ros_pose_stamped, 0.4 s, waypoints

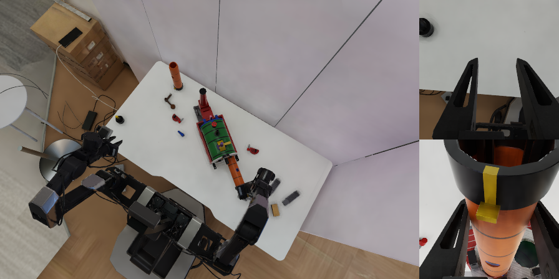R 325 -243 85, -3 36 -93, -76 60 26, 48. L 184 343 270, 67 5 -74, 7 -100 -1, 34. Camera 165 -159 1323, 22 14 -97, 53 -85 0
right_pose: {position: {x: 0.3251, y: -0.2429, z: 0.0850}, orientation: {x: -0.411, y: 0.892, z: 0.175, w: 0.062}}
right_gripper: {position: 0.0479}
left_pose: {position: {x: 0.1840, y: 0.3425, z: 0.2698}, orientation: {x: -0.932, y: -0.032, z: -0.360, w: 0.017}}
left_gripper: {position: 0.0344}

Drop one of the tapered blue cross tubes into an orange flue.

right_pose: {position: {x: 0.3315, y: -0.2347, z: 0.0854}, orientation: {x: -0.412, y: 0.892, z: 0.175, w: 0.062}}
right_gripper: {position: 0.0031}
left_pose: {position: {x: 0.1842, y: 0.3424, z: 0.2698}, orientation: {x: -0.932, y: -0.032, z: -0.360, w: 0.017}}
left_gripper: {position: 0.0356}
